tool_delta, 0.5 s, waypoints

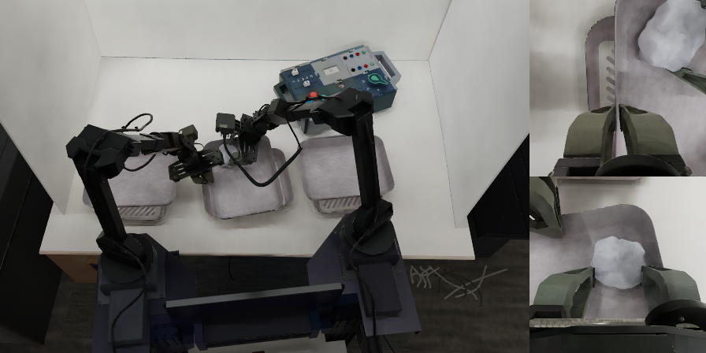R -99 1158 748, -55 84 -2, -1 2 100, 51. L -156 1161 665, 31 95 6, 93 -32 18, 2. Camera 1233, 0 86 50, 100 0 0

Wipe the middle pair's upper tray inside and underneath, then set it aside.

R493500512500500500479 L496496503500499500498
